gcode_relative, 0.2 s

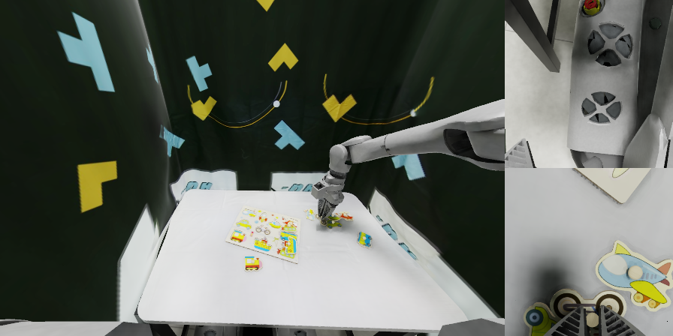R 410 -323 22, 0 0 -100, 94 35 0, 11. L -117 216 -151, 24 -1 -97, 12 -99 4, 119. Base. Camera -118 24 598, 86 -1 -51, -1 -100 1

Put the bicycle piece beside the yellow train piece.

T1 G91 G1 X-0.1 Y-0.5 Z11.5 A-0.1 B0.2 C-0.1 S3.5
T2 G91 G1 X0.0 Y0.0 Z0.0 A0.0 B0.0 C0.0 S119.3
